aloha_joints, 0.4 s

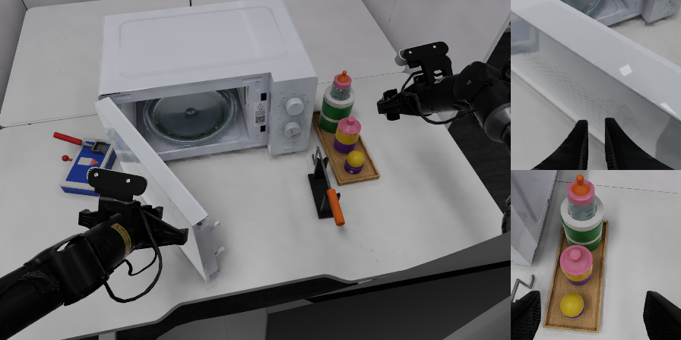R joints -17 74 -60 22 39 -34, 366 -356 247, 67 6 -74, 9 -100 1, 72. L joints -58 56 -37 37 40 -53, 215 139 230, 67 -29 -68, -40 -92 0, 11. Camera -142 37 796, 58 -12 -80, -19 -98 0
[-1.015, 0.982, -0.645, 0.651, 0.697, -0.933, 0.11, -0.294, 1.300, -1.042, 0.390, 0.684, -0.596, 0.72]

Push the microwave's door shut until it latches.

[-1.008, 1.228, -0.803, 0.693, 0.575, -0.943, 0.00, -0.368, 1.228, -1.004, 0.461, 0.767, -0.706, 0.72]
